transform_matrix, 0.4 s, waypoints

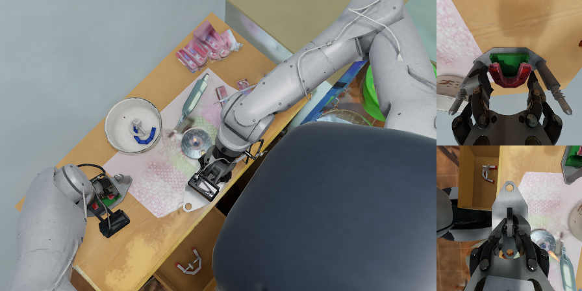R 274 -25 183, 0 64 -77, 100 -1 0, 11. L 488 176 145, 1 0 -100, 29 96 0, 75. Camera 198 25 1087, 12 -16 -98, -80 -59 0
right matrix: 0.006 1.000 0.005 0.274 0.766 -0.008 0.643 -0.025 0.643 0.000 -0.766 0.183; gripper: 0.011
left matrix: -0.958 0.285 0.013 0.488 0.285 0.958 -0.003 0.176 -0.014 0.001 -1.000 0.145; gripper: 0.075

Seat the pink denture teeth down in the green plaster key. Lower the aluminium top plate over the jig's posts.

right matrix: 0.006 1.000 0.006 0.274 0.765 -0.009 0.643 -0.024 0.643 0.000 -0.765 0.183; gripper: 0.000
left matrix: -0.959 0.284 0.008 0.486 0.284 0.959 -0.007 0.177 -0.010 -0.004 -1.000 0.130; gripper: 0.040
